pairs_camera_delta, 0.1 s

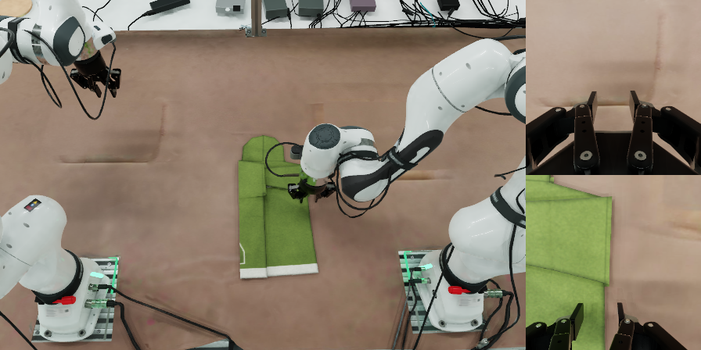R 141 74 1186, 0 44 90, 100 -3 2, 43. L -465 -244 1143, -1 46 89, 100 1 0, 42. Camera 1125, 1 -45 -89

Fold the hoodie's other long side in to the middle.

R: position x=-9 y=+11 z=+16 rotation rx=-0.6 ry=-0.4 rz=+0.8 grip=+1 | L: position x=+0 y=+0 z=+0 grip=+1
